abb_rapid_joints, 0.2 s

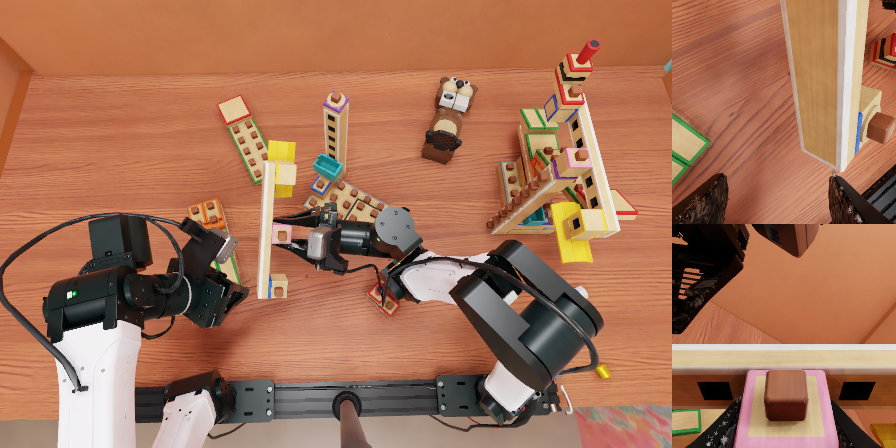R joints 39 109 39 75 -46 -31, 268 119 194, 9 99 7, 81 -12 57, 31. L joints 13 59 53 -75 31 39, 182 200 175, 25 -47 -84, -51 -80 30, 52. Camera 60 34 796, 34 -1 -94, -3 -100 0
T_ROB_R: MoveAbsJ [39.0,108.8,39.4,75.4,-46.0,-30.6], vmax, fine, tool0;
T_ROB_R: g_MoveTo 30.5;
T_ROB_L: MoveAbsJ [12.7,58.9,53.3,-75.5,31.1,38.5], vmax, fine, tool0;
T_ROB_L: g_MoveTo 51.5;

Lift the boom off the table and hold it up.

T_ROB_R: MoveAbsJ [35.3,116.1,46.9,70.6,-58.6,-38.9], vmax, fine, tool0;
T_ROB_R: g_MoveTo 0.0;
T_ROB_L: MoveAbsJ [16.1,66.3,56.6,-78.9,41.6,50.7], vmax, fine, tool0;
T_ROB_L: g_MoveTo 51.4;
